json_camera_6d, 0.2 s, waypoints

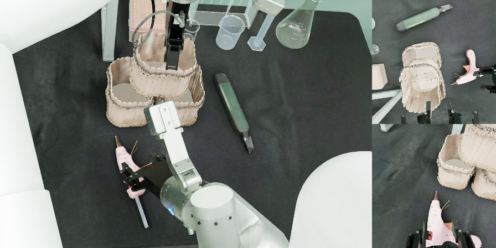R -80 72 865, -48 -24 85, 86 -31 40, 47. L -26 -126 807, -16 49 86, 2 87 -49, 25. Camera 868, 20 -49 -85
{"right": {"position": [-0.080, 0.072, 0.865], "rotation": [-0.167, -0.919, -0.356, 0.863, -0.312, 0.398], "gripper": 0.047}, "left": {"position": [-0.026, -0.126, 0.807], "rotation": [0.987, 0.056, 0.149, 0.024, 0.871, -0.490], "gripper": 0.025}}

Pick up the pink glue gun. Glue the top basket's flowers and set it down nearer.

{"right": {"position": [-0.083, 0.073, 0.871], "rotation": [-0.167, -0.919, -0.356, 0.863, -0.311, 0.398], "gripper": 0.046}, "left": {"position": [-0.029, -0.123, 0.811], "rotation": [0.986, 0.061, 0.156, 0.024, 0.871, -0.490], "gripper": 0.025}}
